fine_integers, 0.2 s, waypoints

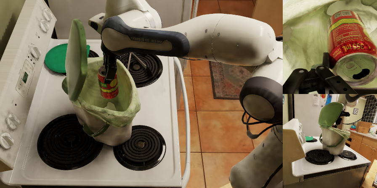R 528 287 222, 6 21 -98, -95 30 0, 65. Camera -252 527 1054, 59 -28 -76, -43 -90 0
52833,28724,22162,-17498,23853,1979,6503

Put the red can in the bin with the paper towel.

53572,29782,17552,-17775,23564,2058,6460
